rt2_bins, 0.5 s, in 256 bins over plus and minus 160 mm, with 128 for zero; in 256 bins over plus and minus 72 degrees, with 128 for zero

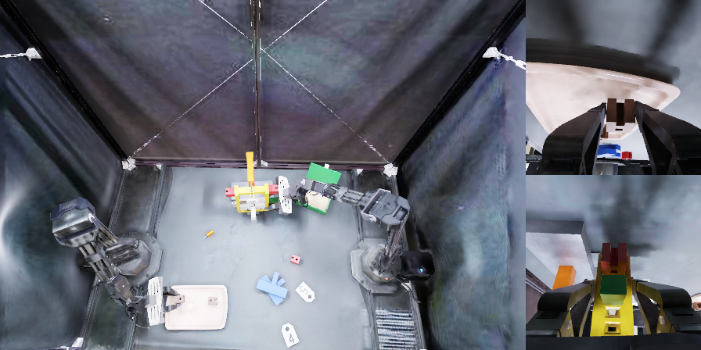R 228 -35 72, -5 64 -77, -99 -11 -3, 42. L -144 280 26, 7 -48 -87, 98 22 -4, 25. Camera -241 -32 1236, 45 1 -89, 2 -100 0

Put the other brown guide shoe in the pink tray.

0 128 128 128 128 128 128 255 128 128 127 127 127 127 102
